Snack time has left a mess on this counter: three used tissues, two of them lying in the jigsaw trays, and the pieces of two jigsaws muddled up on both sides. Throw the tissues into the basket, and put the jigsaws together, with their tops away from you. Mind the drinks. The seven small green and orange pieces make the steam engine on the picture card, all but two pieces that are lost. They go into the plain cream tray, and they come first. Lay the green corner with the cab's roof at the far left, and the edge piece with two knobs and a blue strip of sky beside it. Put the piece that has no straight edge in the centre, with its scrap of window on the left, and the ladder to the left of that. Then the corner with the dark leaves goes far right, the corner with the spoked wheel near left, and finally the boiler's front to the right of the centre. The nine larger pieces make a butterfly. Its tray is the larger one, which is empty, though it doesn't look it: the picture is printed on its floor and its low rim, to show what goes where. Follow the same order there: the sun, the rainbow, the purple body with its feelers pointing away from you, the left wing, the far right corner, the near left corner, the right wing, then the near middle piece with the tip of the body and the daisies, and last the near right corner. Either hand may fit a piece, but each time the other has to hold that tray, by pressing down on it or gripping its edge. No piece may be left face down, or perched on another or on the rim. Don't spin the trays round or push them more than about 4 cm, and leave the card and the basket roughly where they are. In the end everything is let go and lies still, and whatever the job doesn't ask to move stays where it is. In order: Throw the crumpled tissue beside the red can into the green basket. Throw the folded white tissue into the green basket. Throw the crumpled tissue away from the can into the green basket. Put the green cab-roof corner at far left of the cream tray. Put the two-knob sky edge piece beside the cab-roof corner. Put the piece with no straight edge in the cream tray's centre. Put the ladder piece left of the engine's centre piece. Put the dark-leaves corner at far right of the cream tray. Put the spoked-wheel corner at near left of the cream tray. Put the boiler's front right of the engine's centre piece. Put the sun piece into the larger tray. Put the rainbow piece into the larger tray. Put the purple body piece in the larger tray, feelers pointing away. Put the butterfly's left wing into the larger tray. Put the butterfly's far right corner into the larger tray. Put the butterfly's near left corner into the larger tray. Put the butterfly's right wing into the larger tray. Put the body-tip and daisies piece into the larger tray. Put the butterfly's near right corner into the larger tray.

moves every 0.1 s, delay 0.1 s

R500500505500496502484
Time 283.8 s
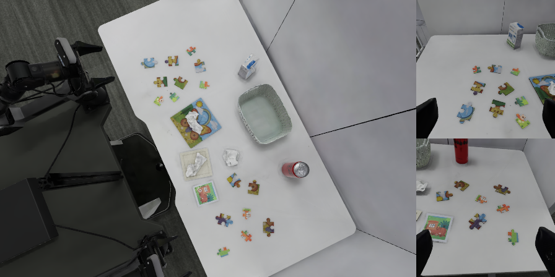C583 R484703186582550529539490408100 L422699331581548534540498408100

R501500509499493504484
R502501522497485510492
R503500533495479515500
R504499544493476519500
R505499551491477520500
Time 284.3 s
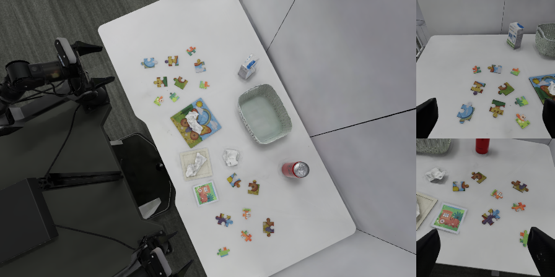C583 R484704197561566543563493422084 L422699331581548534540498408100

R506499554490480519500
R506498555490483517500
R506503556489487516500
R509509554488491514500
R509524553484494515500
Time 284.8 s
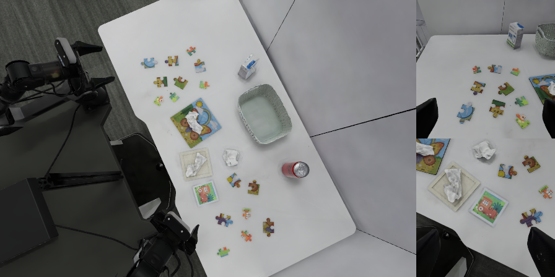C583 R485705217533585542579500438084 L422699331581548534540498408100

R509537553481495516500
R508548554479497516500
R507553554480498516500
R506555553482500513500
R506555552484501511500
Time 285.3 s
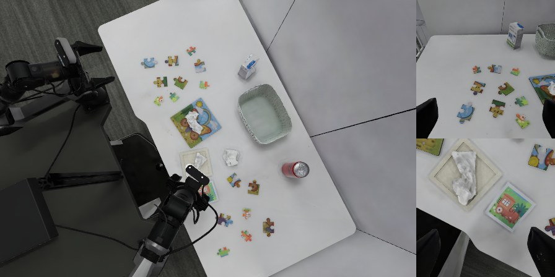C583 R489727240508599510582500442084 L422699331581548534540498408100

R505553544487502509500
R504552536488502508500
R502541522493501505500
R500529513497501502500
R500515507
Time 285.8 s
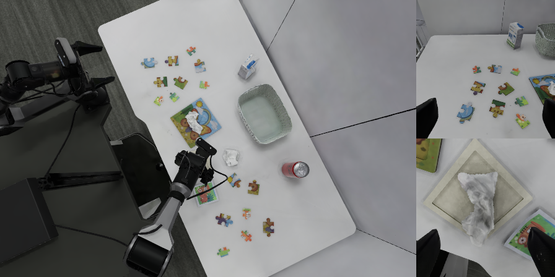C583 R490744250500600497581498442084 L422699331581548534540498408100

R500507505
R499504502
R499504501
R499503501
R499503501
R500503500
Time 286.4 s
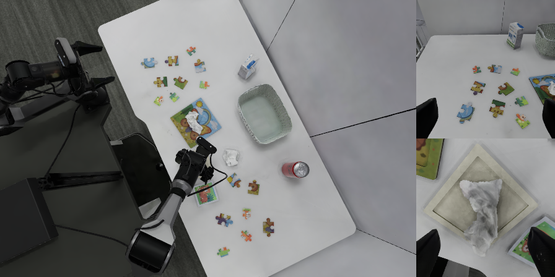C583 R490745251500600498581499441084 L422699331581548534540498408100

R500502500
hold
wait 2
R500510500
R500520500
R500526499
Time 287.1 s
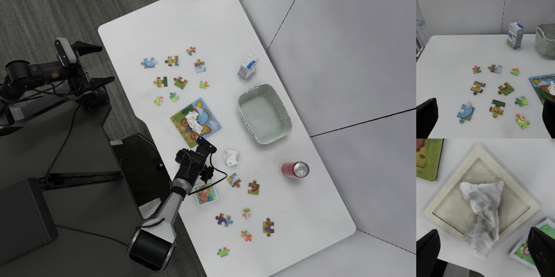C583 R490748252500600498581499441084 L422699331581548534540498408100

R499526499
R500520499
R500515499
R500508499500500501495
R500504499500500501495
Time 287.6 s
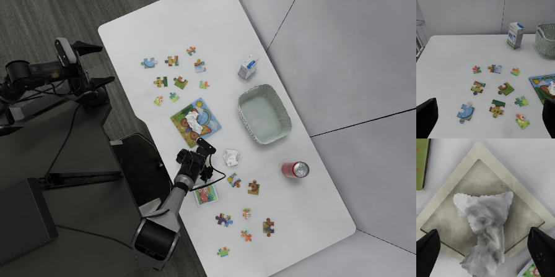C583 R490756252500600498581499441082 L422699331581548534540498408100

R500501498500500500492
R500501499500500500492
R500500498500500500492
R501500498499500500492
R500500498499500500492
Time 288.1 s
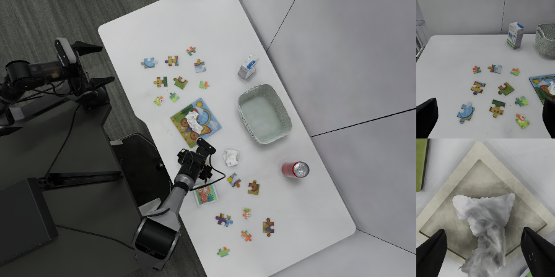C583 R490757252500600498581499441068 L422699331581548534540498408100

R500500499500500500492
R500500499500500500492
R500500499500500500492
R500500500500500500492
R500499500500500500492
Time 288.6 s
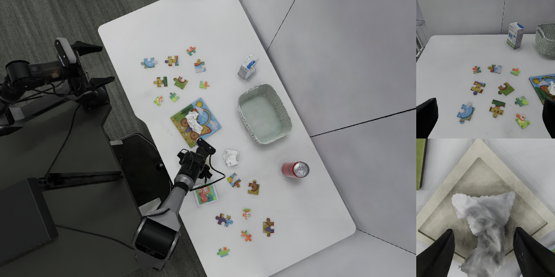C583 R490757251499600498581499441052 L422699331581548534540498408100

R500499500500500500492
R500500500500500500492
R500500500500500500492
R500499500500500500492
R500500500500500500492
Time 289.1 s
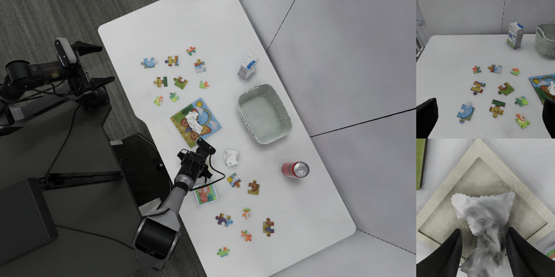C583 R490757251499600498581499441038 L422699331581548534540498408100

R500500500500500500492
R500500500500500500492
R500500500500500500492
R500500500500500500495
R501500500500500500495
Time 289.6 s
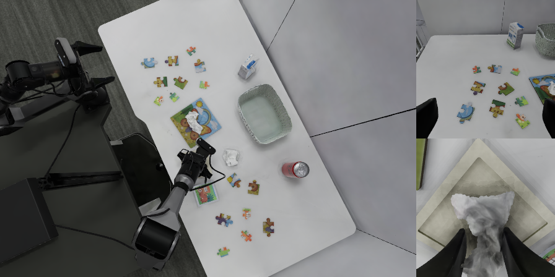C583 R490757251499600498581499441033 L422699331581548534540498408100

R500500500500500500506
hold
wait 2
R500495500
R500490500
R501478501
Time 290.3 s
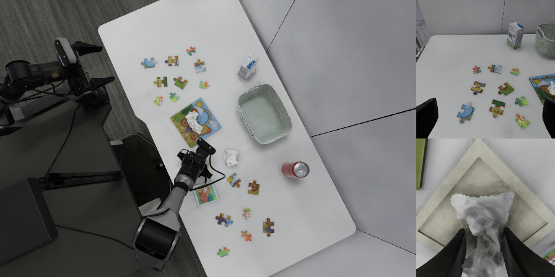C583 R489756251499600497581499441033 L422699331581548534540498408100

R501468501
R501470502
R500477501
R500487501
R500492501
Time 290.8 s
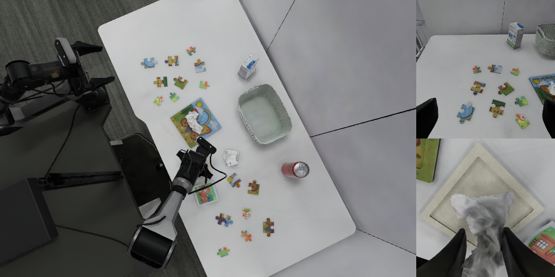C583 R490748251500600497580499441033 L422699331581548534540498408100

R500495501
R500495501
R500495502
R500495502
R500496502
R500498501
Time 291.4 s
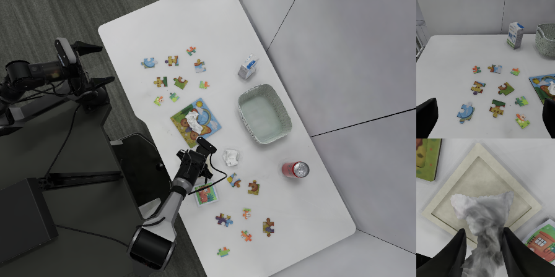C583 R490747252500600498581499441033 L422699331581548534540498408100

hold
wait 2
R501491501
R503483502502501499500
R514466511508504496500
R524453520513508494500
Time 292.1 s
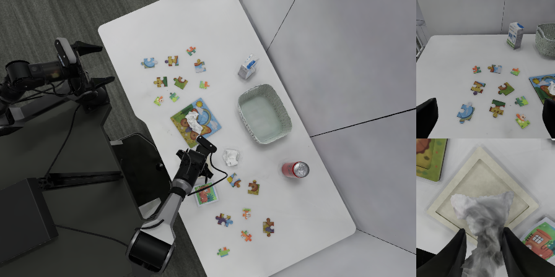C583 R491742253501600501580500441033 L422699331581548534540498408100

R542445533518513492500
R554442542519517492500
R563448548519519492500
R565457550517519494500
R566479550513518497500
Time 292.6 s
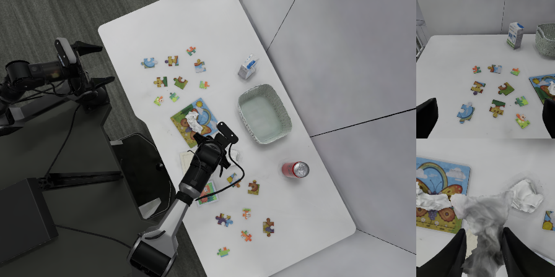C583 R512717272516595527567509427033 L422699331581548534540498408100

R566495550510517498500
R566506550510516498500
R566510550512516498500
R561518546512514498500
R556525541511513498500
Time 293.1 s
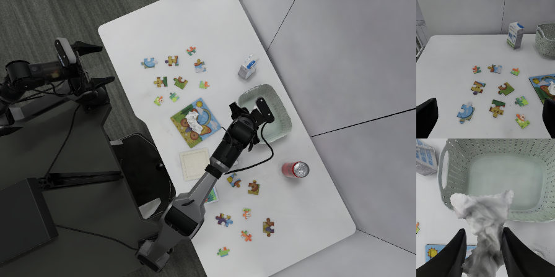C583 R539717295528588539551521417033 L422699331581548534540498408100

R541540529506509500500
R528552518502507502500
R514557508497504504500
R507556503495502505500
R504543500496502503500
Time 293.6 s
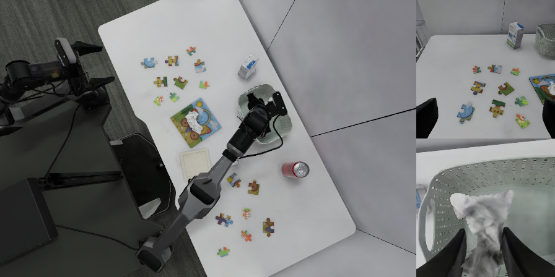C583 R550738303528588538544523413033 L422699331581548534540498408100

R503531499
R504517500
R505505501
R506497502503501498500
R505495502503501498500
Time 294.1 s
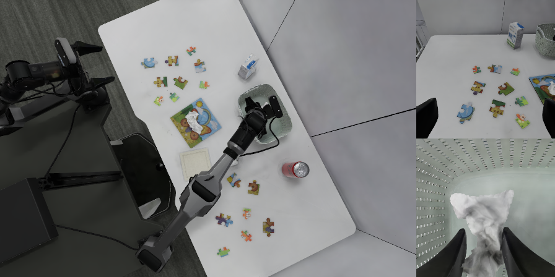C583 R549745302526590535543522412033 L422699331581548534540498408100

R505496501
R505498500
R504499500
R503499500
hold
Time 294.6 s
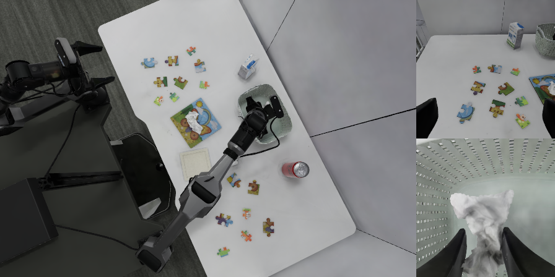C583 R550744303528589537543523412033 L422699331581548534540498408100

hold
hold
R500500500500500500524
R500500500500500500524
R500500500500500500513
hold
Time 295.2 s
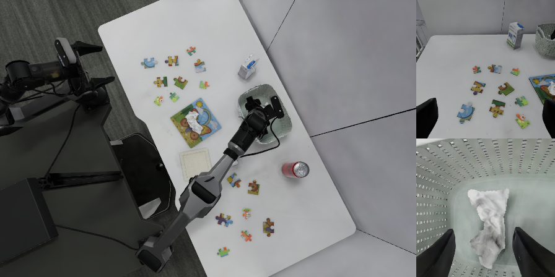C583 R550744303528589537542523412056 L422699331581548534540498408100

hold
hold
hold
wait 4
R500492500
R500485500
